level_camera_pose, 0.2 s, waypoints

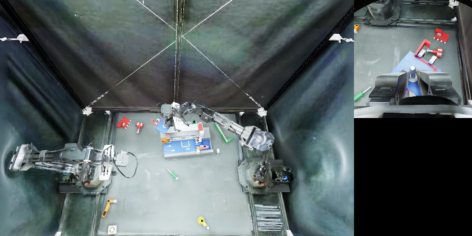R -33 975 432, -66 75 -10, -11 4 99, 9. L -255 967 205, 30 96 0, 0 0 100, 48. Camera 1219, 3 90 43, 100 -3 0
R492744358434575490489504599009 L436742301530596500500500600048

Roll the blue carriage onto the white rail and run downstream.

R481753359430571492490502599000
